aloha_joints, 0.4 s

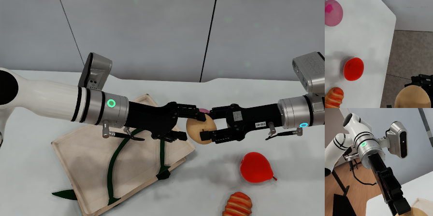R joints 71 81 -26 37 -131 -86 72, 374 -27 298, -6 95 -30, 90 -8 -42, 55. L joints -35 -98 84 79 -94 -80 -37, 369 8 303, 9 -88 -47, 20 -45 87, 63. Camera 116 51 792, 51 2 -86, 4 -100 0
[-0.608, -1.719, 1.469, 1.382, -1.642, -1.404, -0.654, 1.00, 1.244, 1.409, -0.456, 0.651, -2.290, -1.507, 1.251, 0.87]

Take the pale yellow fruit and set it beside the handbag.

[-0.629, -1.766, 1.499, 1.369, -1.602, -1.360, -0.650, 1.00, 1.244, 1.409, -0.456, 0.651, -2.290, -1.507, 1.251, 0.23]
